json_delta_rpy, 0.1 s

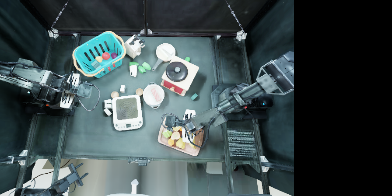R -155 -216 33, 0 1 -100, -99 16 0, 57. L -32 283 151, -4 -25 -97, 99 -16 0, 63. Camera -234 -28 876, 27 2 -96, 2 -100 -1

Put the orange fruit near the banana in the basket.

{"right": {"position": {"x": -0.3, "y": 0.5, "z": 0.4}, "grip": 0.89}}
